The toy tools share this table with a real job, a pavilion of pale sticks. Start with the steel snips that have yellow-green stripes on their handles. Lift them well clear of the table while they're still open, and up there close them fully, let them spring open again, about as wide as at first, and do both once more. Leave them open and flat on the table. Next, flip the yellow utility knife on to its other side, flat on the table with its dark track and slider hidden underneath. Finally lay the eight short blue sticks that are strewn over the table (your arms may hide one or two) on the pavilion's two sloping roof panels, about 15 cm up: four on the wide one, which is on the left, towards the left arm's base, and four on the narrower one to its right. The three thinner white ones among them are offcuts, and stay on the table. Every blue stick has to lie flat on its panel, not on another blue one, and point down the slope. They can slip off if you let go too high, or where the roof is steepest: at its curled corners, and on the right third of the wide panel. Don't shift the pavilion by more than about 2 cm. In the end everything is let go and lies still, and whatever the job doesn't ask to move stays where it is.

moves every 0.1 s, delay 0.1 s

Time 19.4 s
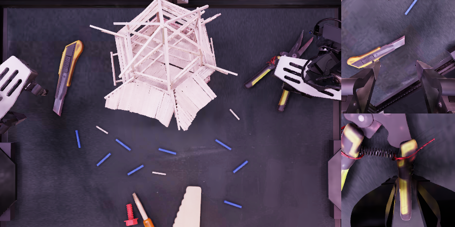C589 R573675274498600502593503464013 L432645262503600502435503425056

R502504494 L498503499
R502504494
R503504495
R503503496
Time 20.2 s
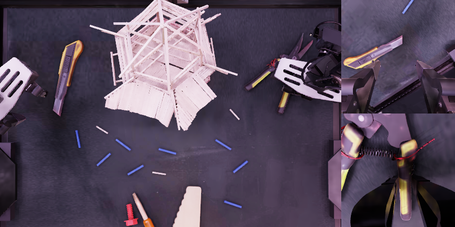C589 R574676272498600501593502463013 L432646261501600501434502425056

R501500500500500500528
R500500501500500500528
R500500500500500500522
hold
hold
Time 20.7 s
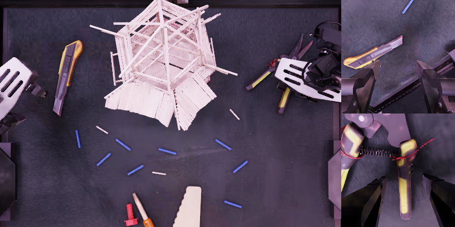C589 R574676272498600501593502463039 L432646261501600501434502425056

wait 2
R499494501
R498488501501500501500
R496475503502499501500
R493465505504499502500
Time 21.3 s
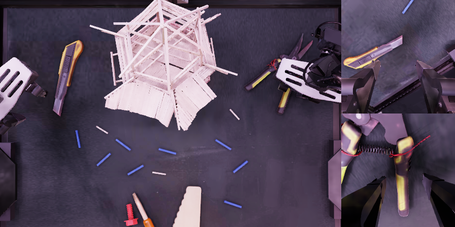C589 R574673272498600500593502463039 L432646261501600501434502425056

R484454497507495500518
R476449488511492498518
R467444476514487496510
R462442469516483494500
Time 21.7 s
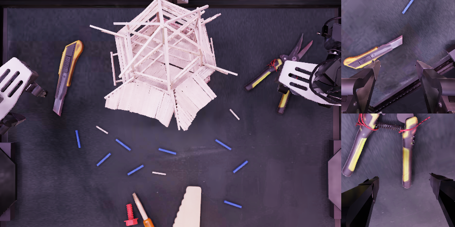C589 R568657267500600510595503470056 L432646261501600501434502425056

R462443468517483494500
R462444470518484495500
R461442472519484497500
R460440471520483498500
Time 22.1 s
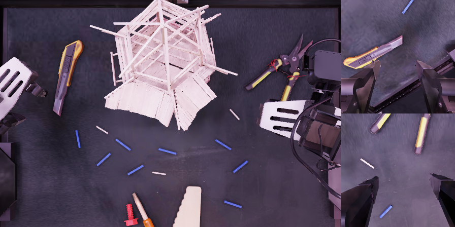C589 R557641257504596527599499488056 L432646261501600501434502425056

R453442474520483499500
R447446478520484500500
R441455485519485501500
R437461489519486502500
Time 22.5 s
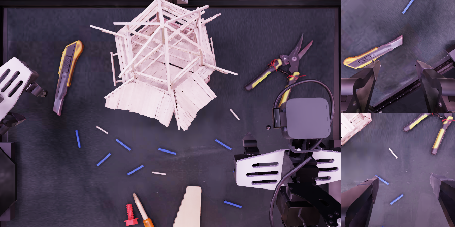C589 R539621246497587550599497512056 L432646261501600501434502425056

R432463491519485503500
R429461491520484503500
R427460490520483505500
R427460489520483506500
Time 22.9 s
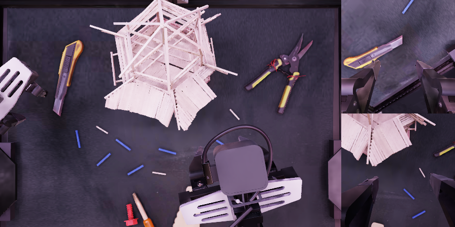C589 R516611243484573566595494530056 L432646261501600501434502425056

R431461489518484507500
R435463490517485508500
R449468492513489507500
R462473493510492506500
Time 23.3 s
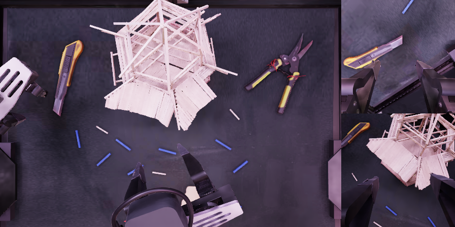C589 R494601240468559574589492545056 L432646261501600501434502425056

R479481496506496505500
R490486498503498504500
R496489498502499503500
R498490499501499503500
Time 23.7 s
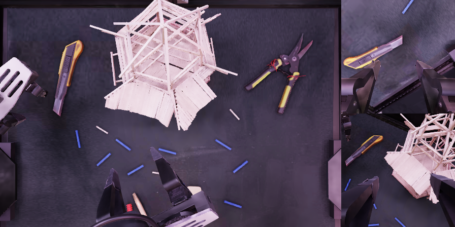C589 R489599239464555576587491548056 L432646261501600501434502425056

R498489498501499503500
R498490498
R499491498
R500494499
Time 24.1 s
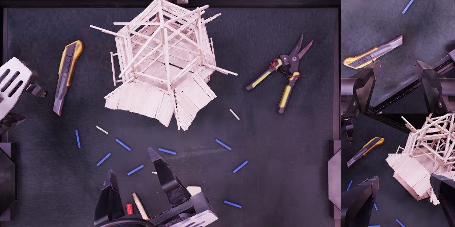C589 R489598239463554576587492548056 L432646261501600501434502425056

R500496500
R500496500
R501497500
R501498500
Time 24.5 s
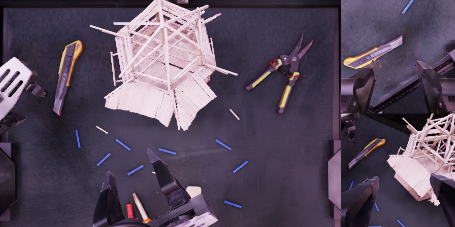C589 R488597239462553576587492549056 L432646261501600501434502425056

R501498500
hold
L501504504501505501500
L502507508503511502500
L504517519507526505500
L506525528510539507500
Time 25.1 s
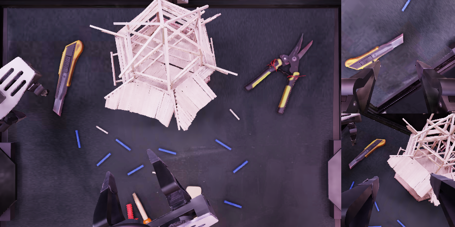C589 R489597239462553576587493549056 L431649264499600504425502434056

L509529533512545506500
L511529533513546505500
L510530533514546503500
L509531533515546502500
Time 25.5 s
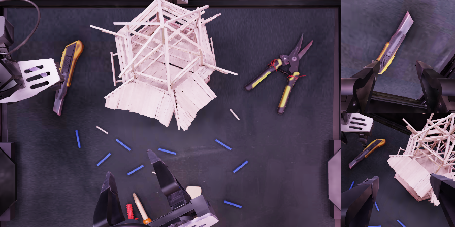C589 R489597239462553576587493548056 L435659276499598520401502485056

L507524526511535501500
L504517519508524500500
L502509509504512500500
L501504503502505499500
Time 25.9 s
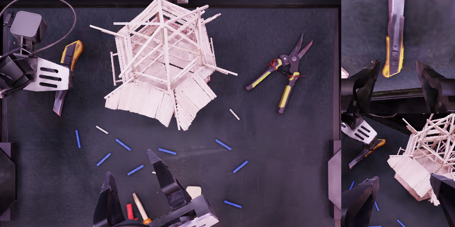C589 R489597239462553576587493548056 L436665282506596529402500518056

hold
hold
hold
hold
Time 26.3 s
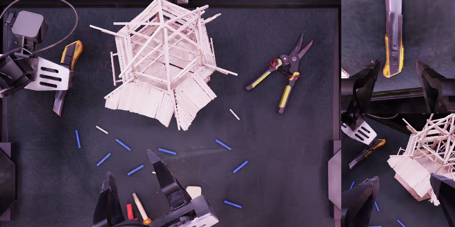C589 R489597239462553576587493548056 L436666283507595530402501520056

hold
hold
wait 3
L502503502
L504506505
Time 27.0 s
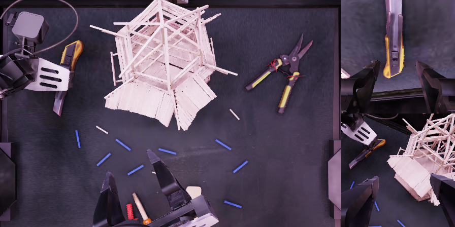C589 R489597239462553576587493548056 L437666283507595530402501521056

L505514508
L507519512500501500500
L507517512
L505515510
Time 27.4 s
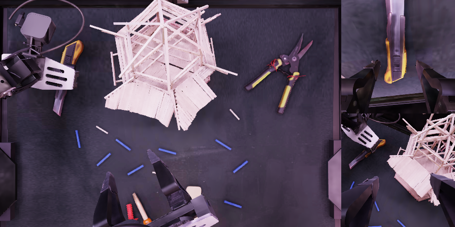C589 R489597239462553576587493548056 L438671284507595529403501522056

L504513508
L503513507
L503510506
L502508504
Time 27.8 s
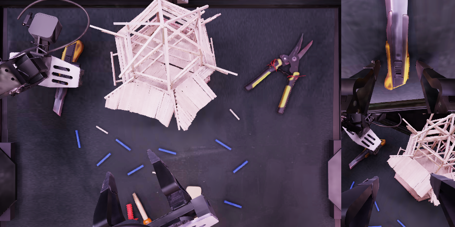C589 R489597239462553576587493548056 L439676286508595529403501523056

L501506503
L501506502
L500505501
L499506501
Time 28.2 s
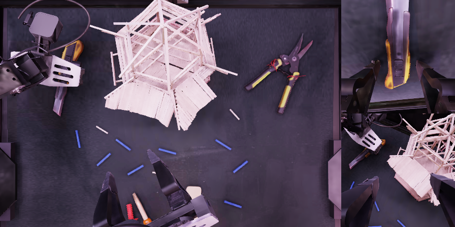C589 R489597239462553576587493548056 L439676287509595531403501523056

L500505501
L499506501
L499506501
L499506501
L499506501
L499506500
L499506500
L500506501
L500506501
L500502500500499500489
L501500500500500500489
L501500500500500500460
L501500500500500500460
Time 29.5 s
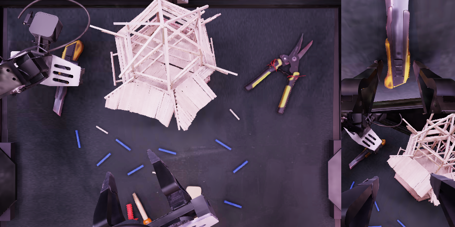C589 R489597239462553576587493548056 L439676287509595531403501523043

L501500500500500500461
L501500500500500500461
L501500500500500500461
L501496501
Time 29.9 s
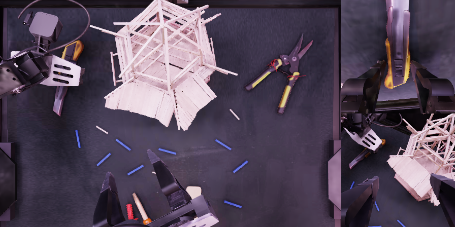C589 R489597239462553576587493548056 L439676287509595531403501523039

L502492501
L503480502501502499490
L505468504502503498490
L504461502503512497490
L501461497503521498490
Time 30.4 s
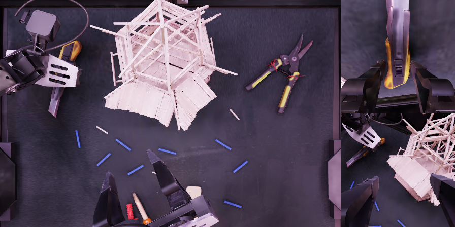C589 R489597239462553576587493548056 L439671286509595530404500528039

L497461490504532498490
L493462483503539498490
L494461476504540497490
L496461473504538495490
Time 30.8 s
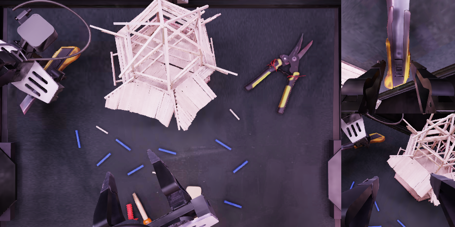C589 R489597239462553576587493548056 L438658281522594527426498567039

R497506498500496500489 L502461468505537492490
R493513495501492500489 L505463464506537490490
R487525490501484499493 L513467457506538487490
R482534485502479499500 L519470451505539484490
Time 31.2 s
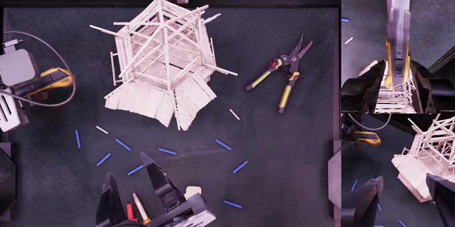C589 R487599238457553573584493554047 L438645270540590518468495595039

R479542481502473500500 L527477446503538481490
R477547480503471500500 L531483444501536479490
R477547480502471500500 L538491441498534478490
R480545484502474500500 L542497438496533477490
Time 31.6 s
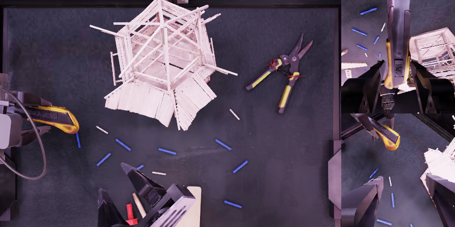C589 R479612230435550557562491578046 L446638252562578499515490598039

R485536489501480500500 L534500450495524482490
R490528493501485499500 L525502464494515488490
R495520498501492498500 L514501482495506494490
R499516501500497498500 L507501492495502497490
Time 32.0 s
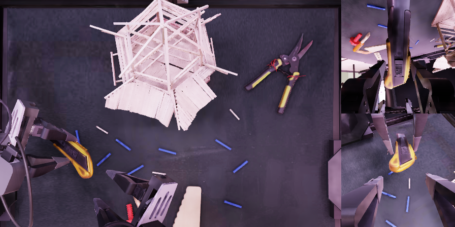C589 R473620225422548540541491591046 L456637237573565477541485590039

R501514503 L503501496496500499490
R502514503 L502501498497500500490
R502513504 L502501498
R502513504 L502501498
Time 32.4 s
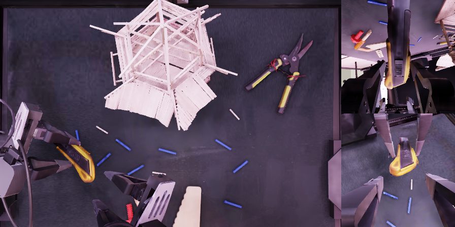C589 R473621225421548539540490591046 L457637236573564476541486590039

R501510503 L502500499
R501506502
R501504501
R501502500
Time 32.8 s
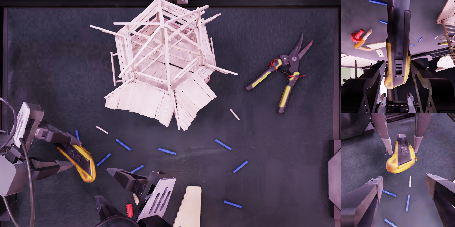C589 R473623226422549540540490591046 L457638236573563475541487590039

hold
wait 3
R499501501507496497500
R499501501514492493500
R498502502529482485500
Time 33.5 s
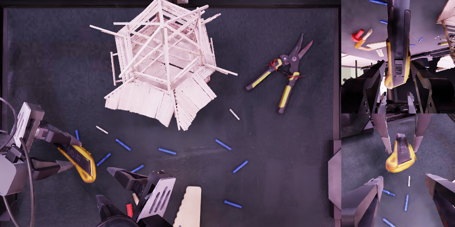C589 R473624226423549540538485591046 L457638236573563475541488590039

R497503502541475479500
R496503502548471475500
R496503503550469474500
R495502503550469474500
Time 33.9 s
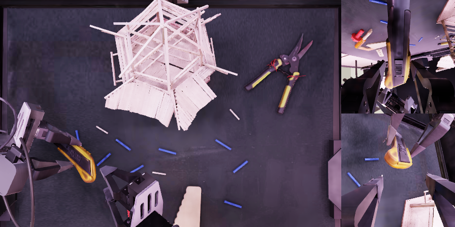C589 R473626227423550541491429570046 L457638236573563475541488590039

R495502503549469475500
R491504505540475480500
R488505506531481484500
R483506508517489492500
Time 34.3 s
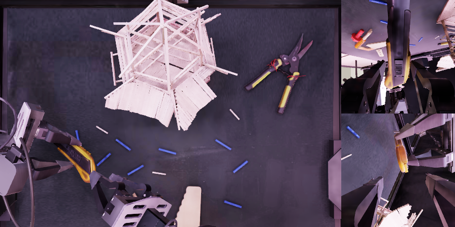C589 R472629228423550541455413521046 L457638236573563475541488590039

R480505509507495498500
R482503508
R485499506
R490496502
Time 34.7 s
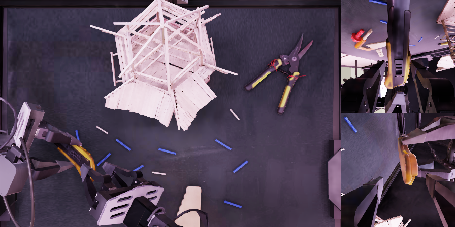C589 R467633232423550541449414509046 L457638236573563475541488590039

R494494500
R496493499
R497493499
R497493499
R497493499
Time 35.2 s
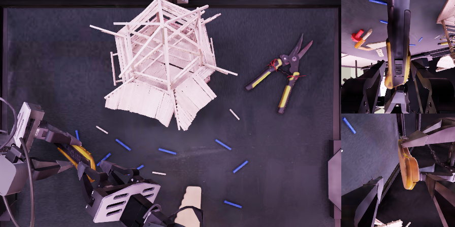C589 R465633232423550541449414509046 L457638236573563475541488590039

R497493499
R498495499
R499498499
R500499499
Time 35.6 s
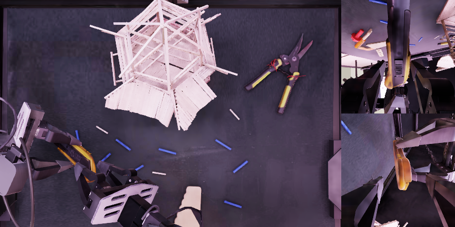C589 R465632232423549541450414509046 L457638236573563475541488590039

hold
hold
R500500499500500500460
R500499500500500500460
R500499500500500500468
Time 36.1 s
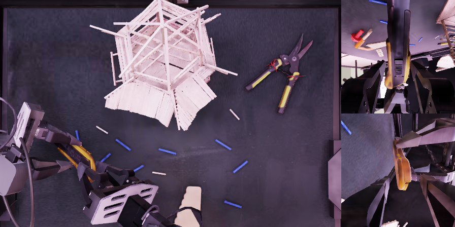C589 R465632232423549541450414509023 L457638236573563475541488590039

R501500500500501500487
R500499500500500500491
R500499500500500500491
R500499501500500500491
L500500500500500500519
R500499500499501501491 L500500499500500500519
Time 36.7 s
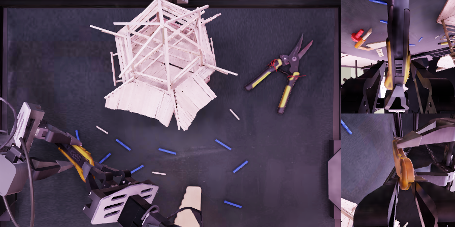C589 R465632232423549541450414509010 L457638236573563475541488590040

R500499500490507506491 L500500500500500500517
R499499500481513511491
R499498500467523518491
R499500499456530524491
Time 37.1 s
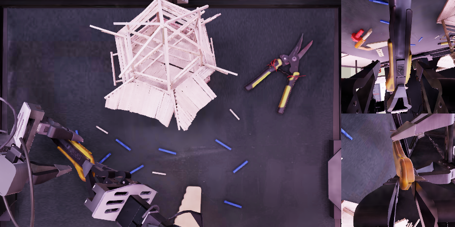C589 R465631233423548542461413529010 L457638236573563475541488590056

R499501498452533526491
R498502497453532525491
R498501496454531525491
R498502497454532525491
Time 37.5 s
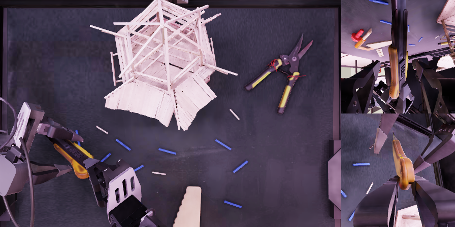C589 R464630232426550545516448584010 L457638236573563475541488590056

R498502498454532524491
R499502498454531524491
R499501498454532525491
R499500500454532525491
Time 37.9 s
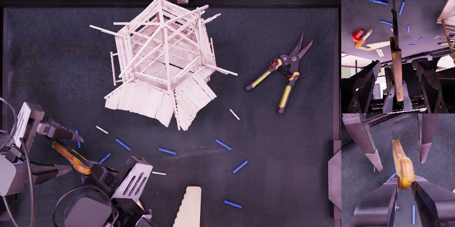C589 R464630231428553544559513580010 L457638236573563475541488590056

R499500501453533525491
R499500502451534526491
R499501504454533525491
R499499504458531523491
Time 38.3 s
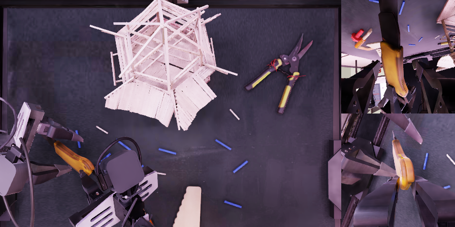C589 R463630231429556542570564532010 L457638236573563475541488590056

R500498503469522517491
R500497502479515512491
R500496503490507506491
R501496503497502503491
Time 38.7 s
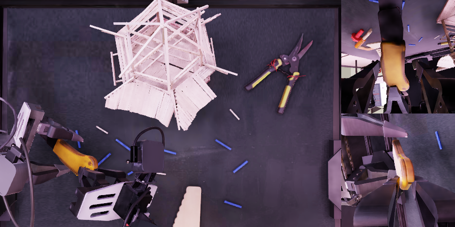C589 R463630231429558540558580485010 L457638236573563475541488590056

R500496503
R501496503
R502497503
R502497503
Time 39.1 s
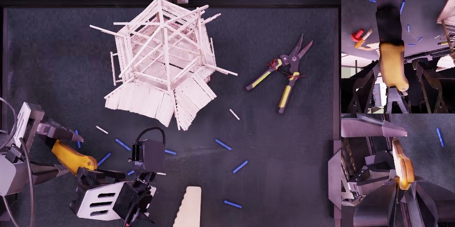C589 R462630231429558540556581484010 L457638236573563475541488590056

R502497503 L500500500500500500460
R502499502 L500500500500500500460
L500500500500500500460
L500500500500500500464
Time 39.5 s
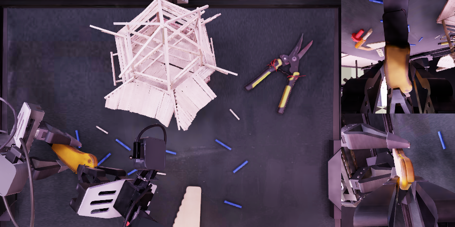C589 R463629232428557540556581484010 L457638236573563475541488590036

R500501498 L500500500500500500464
L500500500500500500464
R500500499500500499517
R500500499500500499517
R500500500500500500513
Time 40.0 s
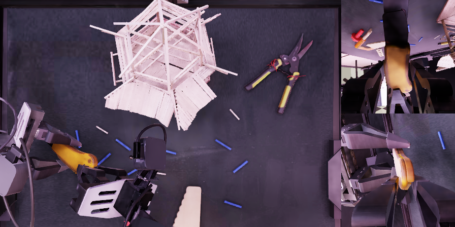C589 R463629232429557540557581485018 L457638236573563475541488590036

hold
hold
hold
hold
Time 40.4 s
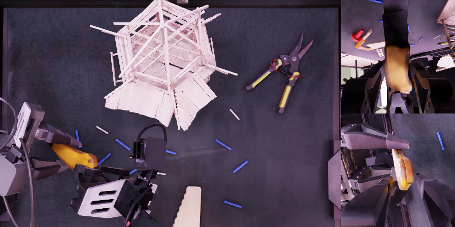C589 R463629233429557540557581485025 L457638236573563475541488590036

R503497498500500500532
R507495496500500500532
R517488492500500499520
R525484488501499498500
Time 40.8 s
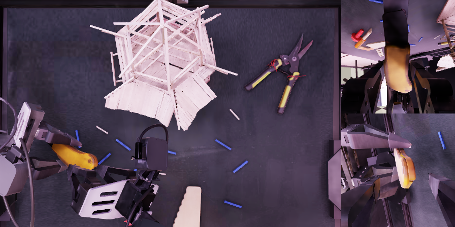C589 R464628232428557540556581485055 L457638236573563475541488590036

R542480497508489488500 L495499507500496503490
R557479508515480479500 L490499514500492505490
R568478518519471475500 L476498532501482512490
R573479524519465474500 L465497549502472518490
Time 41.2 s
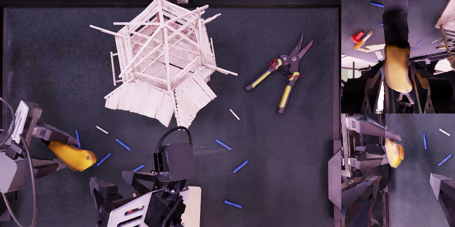C589 R479619231431563535569572508056 L455638238571567478536491593036

R572478520520459479500 L459501560502464522490
R569477513520455485500 L458506562501461523490
R562472507522452495500 L463513559499461520490
R556469506524451502500 L468519554497461518490
